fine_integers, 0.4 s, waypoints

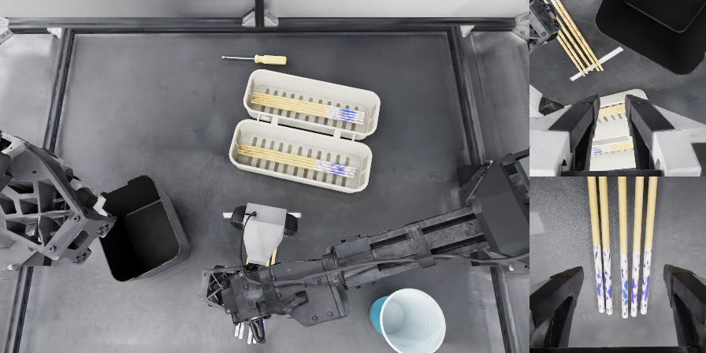R -133 9 55, 0 1 -100, -14 -99 -1, 56. L -49 179 288, -5 -26 -96, 61 76 -24, 17. Camera -123 -4 691, 28 0 -96, 0 -100 0
-13323,877,5465,-31261,2185,79,5578,-4910,17928,28752,9912,29071,-4123,1733

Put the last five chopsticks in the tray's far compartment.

-13244,897,1116,-31302,2315,53,5680,-4906,17916,28770,9916,29073,-4139,1730
